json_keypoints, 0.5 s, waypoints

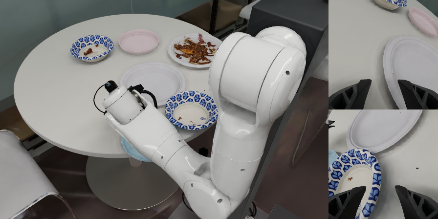R 243 -144 78, 59 47 -66, 12 -86 -50, 36. L 461 97 63, 62 -50 -60, -28 -86 42, 33. Camera -126 576 764, 45 -54 -71, -77 -64 0
{"right": {"points": [171.6, -200.2, 156.5, 239.2, -119.8, 91.9, 246.0, -168.0, 63.6]}, "left": {"points": [386.4, 156.5, 135.9, 453.8, 74.2, 74.5, 468.7, 119.6, 52.5]}}

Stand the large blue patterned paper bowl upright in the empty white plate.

{"right": {"points": [168.3, -200.1, 152.9, 231.8, -117.5, 87.4, 237.9, -163.6, 58.2]}, "left": {"points": [387.0, 154.5, 135.0, 454.5, 72.8, 73.1, 469.1, 117.2, 51.7]}}
